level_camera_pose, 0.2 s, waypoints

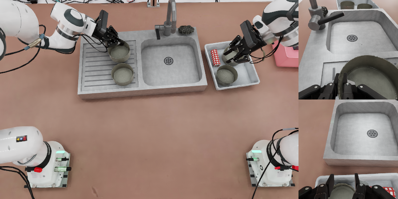R 377 850 550, -61 79 -8, -13 0 99, 43. L -158 905 683, 77 64 -2, -2 -1 -100, 11. Camera 1037, -1 93 36, 100 1 0
R594712388439579492487500599043 L460726421577564498498499400011

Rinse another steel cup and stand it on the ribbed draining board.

R605716396440579490483500599042 L462732424577564499498500400000
